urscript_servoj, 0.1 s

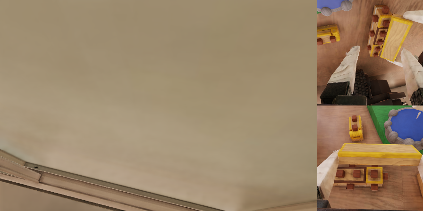R joints 25 132 -36 -76 42 -76, 132 -50 117, -8 89 -45, 99 5 -9, 95. L joints -49 112 -55 -18 19 -40, 162 16 163, -21 -34 -92, 16 -94 31, 49. Camera 521 97 952, -45 -9 -89, -19 98 0
servoj([0.4296, 2.3077, -0.6298, -1.3213, 0.7349, -1.3216]) # right
rq_move(15) # right
servoj([-0.8532, 1.9463, -0.9624, -0.3148, 0.3249, -0.6901]) # left
rq_move(131) # left

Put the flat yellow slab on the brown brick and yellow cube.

servoj([0.4151, 2.4145, -0.8623, -1.2401, 0.9961, -1.3122]) # right
rq_move(119) # right
servoj([-0.8464, 1.9626, -0.9713, -0.3165, 0.3240, -0.6881]) # left
rq_move(129) # left
